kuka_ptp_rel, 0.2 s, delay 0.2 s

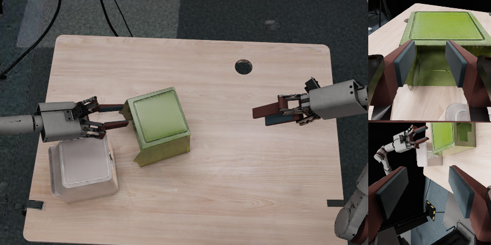R joints 143 -88 -74 -88 64 131 31, 465 -162 318, 1 83 -56, 10 -56 -82, 48. L joints -101 -58 120 -113 -74 49 43, 533 157 140, 31 -86 -41, -94 -34 0, 37. Camera 64 -17 1205, 39 2 -92, 4 -100 0

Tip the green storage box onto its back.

R: GRIP(50.0)
L: PTP_REL {A1 -0.65, A2 0.47, A3 -0.17, A4 1.03, A5 -1.45, A6 0.14, A7 1.01}
L: GRIP(38.1)
